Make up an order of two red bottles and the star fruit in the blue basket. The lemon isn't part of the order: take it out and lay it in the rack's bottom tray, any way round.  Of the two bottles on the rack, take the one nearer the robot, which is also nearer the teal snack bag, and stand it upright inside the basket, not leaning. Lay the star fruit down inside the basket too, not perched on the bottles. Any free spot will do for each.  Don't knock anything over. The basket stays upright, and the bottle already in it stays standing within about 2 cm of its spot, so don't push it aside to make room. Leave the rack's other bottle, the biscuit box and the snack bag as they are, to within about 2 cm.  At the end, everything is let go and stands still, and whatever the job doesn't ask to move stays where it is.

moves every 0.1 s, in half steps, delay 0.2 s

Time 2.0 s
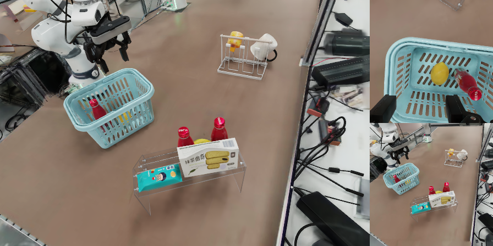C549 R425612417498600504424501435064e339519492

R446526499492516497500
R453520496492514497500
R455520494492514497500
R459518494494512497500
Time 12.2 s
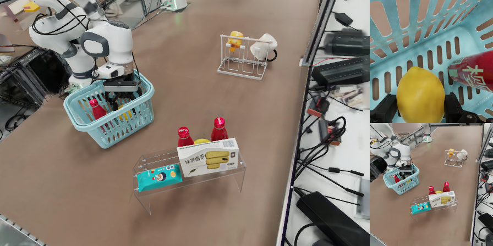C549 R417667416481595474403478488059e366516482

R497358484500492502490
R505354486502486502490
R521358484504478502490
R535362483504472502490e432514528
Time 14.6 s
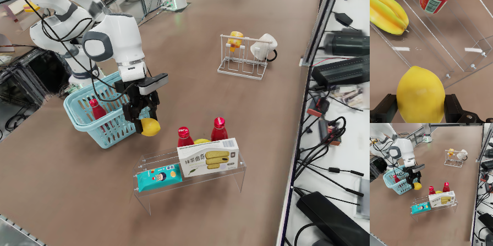C549 R452651375506593463452470418059e377519461

R517520468496478502490
R514518473496480502490
R512514475498482502490
R510512477496484502490
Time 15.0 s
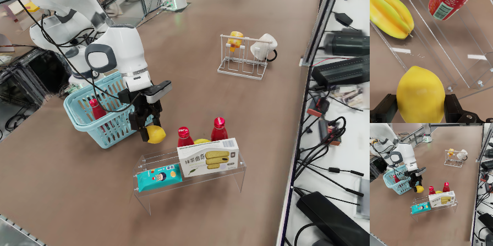C549 R455656371509592463460470414059e381522455

R508510477496484502490
R508508479496486502490
R506504481498488502490
R506502481498488502490
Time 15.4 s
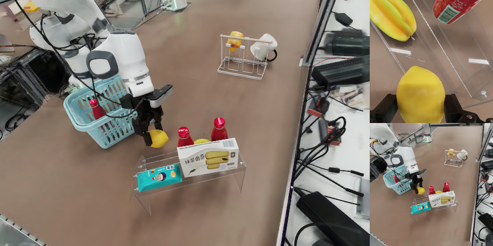C549 R457659369511592463465469412058e383524452

R506502481498488502490
R505500484496488502490
R503498486498490502490
R501494490498492502490
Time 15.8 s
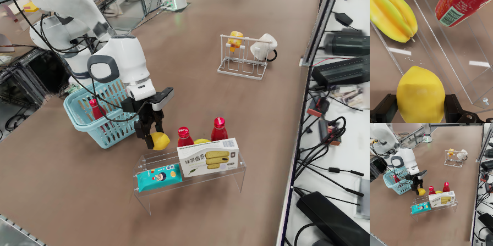C549 R458661368512592464468469411058e384525450

R499492490498494502490
R499490492498494502490
R499490494498494502490
R499490494
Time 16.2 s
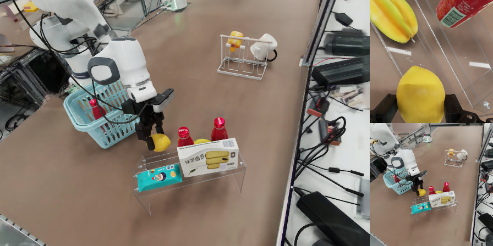C549 R458662367513592464470469410058e385525449

R498492496
R498494500
R500496504
R501496506
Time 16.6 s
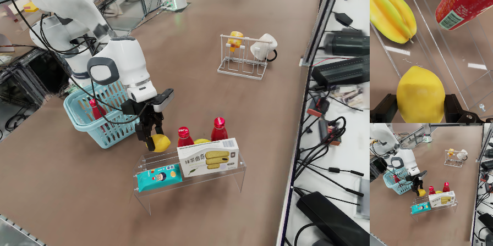C549 R458661366513592463472468410058e385525449

R501496506
R498496504
R498496502
R496496502
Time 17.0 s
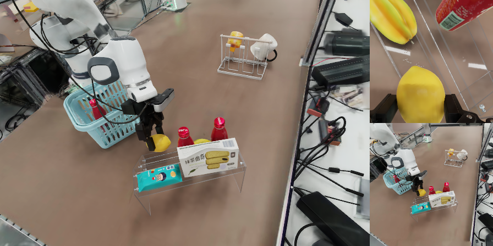C549 R459661366513592463472468409058e385525449

R496498502
R496498502
R496500502
R496502504
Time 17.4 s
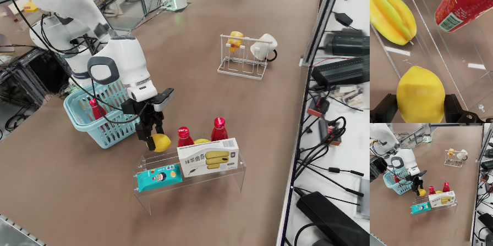C549 R459660366513592463472468410058e385525450

R496502504
R496502502
hold
hold
hold
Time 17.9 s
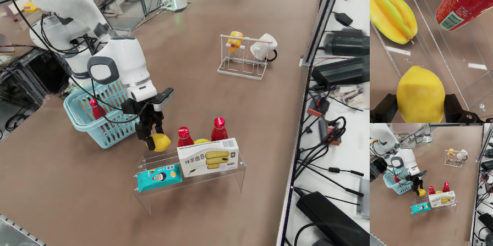C549 R458661366513592463472468410058e385525450

hold
R501514494498502500490
R505530488496502500490
R511544483494502499490
R518558478494504499490
R524562474496504496490
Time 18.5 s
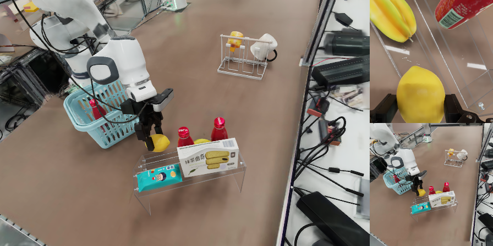C549 R457662366511592462473466410058e386526449

R527560469
R529554469
R528546471
R526536478
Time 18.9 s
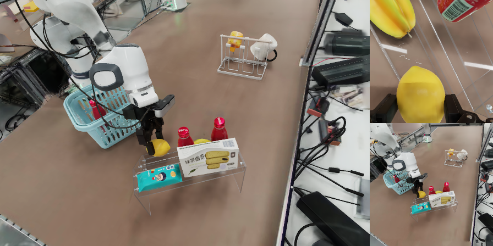C549 R457668364510591461472465411058e390528447

R525528482
R523522486
R519520488
R519520490
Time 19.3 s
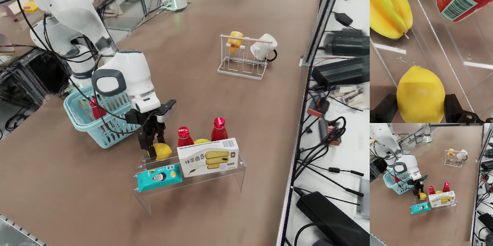C549 R458671363510591461472465411058e392530444

R517520490
R515518491500500496514
R512514495500500498505
R508510497500500498505
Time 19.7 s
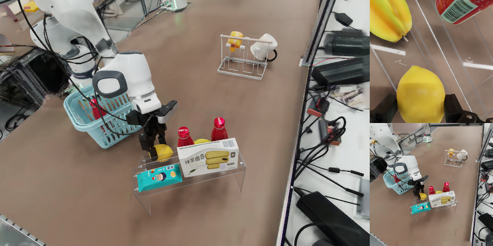C549 R460672362512591460471465411058e393532443

R502504500
R500494504
R497486506
R495472512
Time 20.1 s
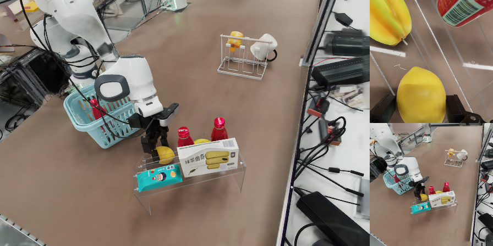C549 R461674361513591460471465411063e394533442

R494460519
R500452528500494502500
R503450538501490506500
R514460543499480512492
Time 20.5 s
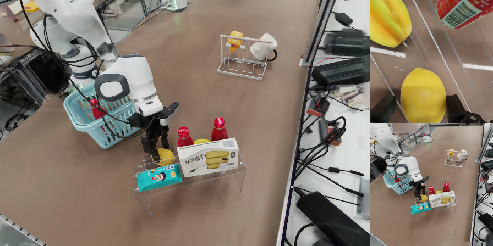C549 R462672361514590459471465411063e394532443

R520472544497472516492
R534482541496464520494
R545488536494458523500
R558484525490454525500
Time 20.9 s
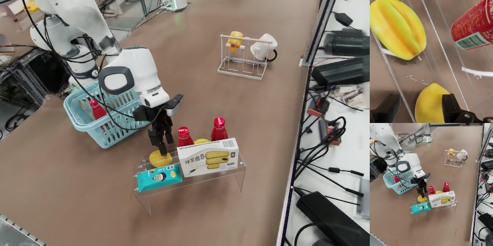C549 R469669367516590460483463409055e394531445

R568482516488454525500
R547486506490466519500
R544490500492468519500
R538492499491468517500
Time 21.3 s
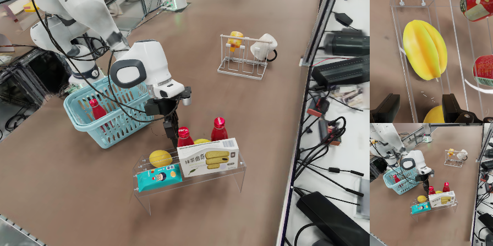C549 R479667371517590459505458409055e396532446

R538492497491470517500
R526492498493478515500
R522492498493480513500
R518492498493482513500
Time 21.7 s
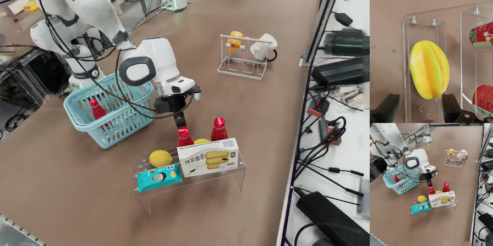C549 R485666372519589459517456412055e398533445

R516492499493482513500
R514492499493484513500
R512492499493484513500
R506492497495488510500
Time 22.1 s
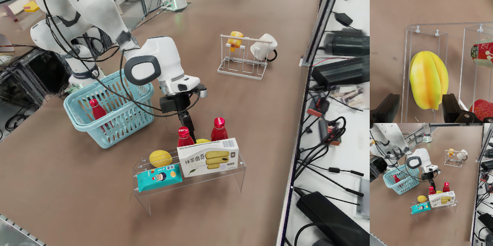C549 R490666372520589458526454415055e400534445

R506492497495488510500
R506492497495488510500
R504492498495490510500
R500494498497492508500
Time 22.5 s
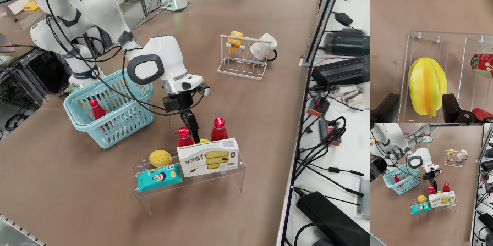C549 R492665373521588457530453417055e400535445

R498494496497494508500
R494494497499496508500
R494494497499496508500
R492494497499496508500
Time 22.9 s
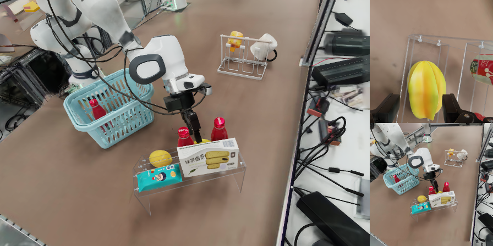C549 R493665373521588457532453418055e401535445

R494494499499498506500
R494494499
R494496499
R494496501
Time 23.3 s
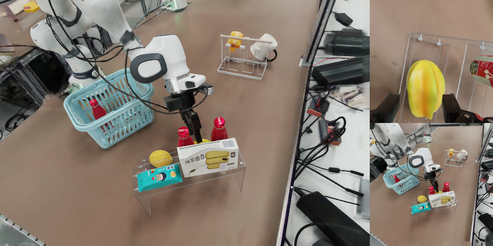C549 R493665372519588456535452419055e401535445

R494496501
R496496502
R496496504
R498496504
